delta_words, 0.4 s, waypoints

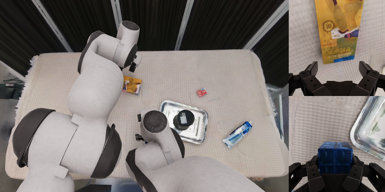R 19 788 99, -1 100 -1, 98 2 19, 58. L -159 790 428, -31 94 -16, -25 -25 -94, 84. Camera 854, -1 93 36, 100 1 0

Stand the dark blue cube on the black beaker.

R right 74 up 98 away 36 cw 21 tipright 1 close 40 L right 0 open 1
